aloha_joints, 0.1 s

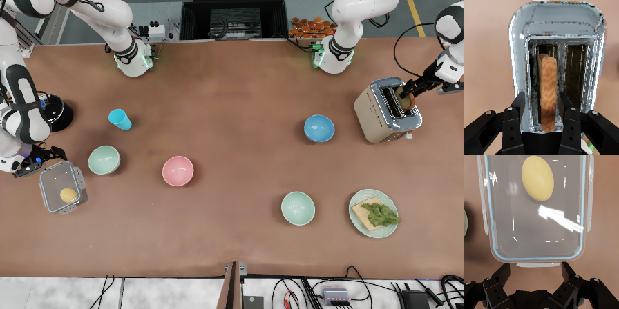R joints -19 29 -6 -112 4 141 -55, 563 -782 64, 0 0 -100, 47 -88 0, 89. L joints 13 -25 18 -155 4 130 17, 324 715 212, 2 -7 -100, 16 -98 7, 50. Camera 859 21 1038, -32 -2 -95, 0 100 -2
[0.232, -0.444, 0.322, -2.698, 0.077, 2.262, 0.300, 0.56, -0.327, 0.505, -0.111, -1.951, 0.078, 2.452, -0.966, 1.00]

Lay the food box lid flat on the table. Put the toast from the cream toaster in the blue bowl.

[0.212, -0.413, 0.331, -2.679, 0.056, 2.260, 0.288, 0.22, -0.336, 0.530, -0.104, -1.922, 0.089, 2.444, -0.976, 0.55]
